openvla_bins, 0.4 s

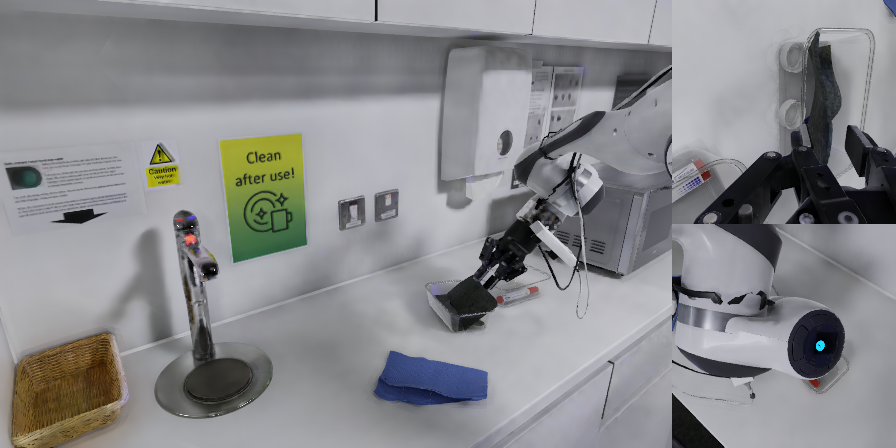R 352 136 987, -63 77 13, -75 -56 -34, 33. Camera 533, -2 -95 -31

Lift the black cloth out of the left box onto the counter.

127 128 127 128 128 129 85
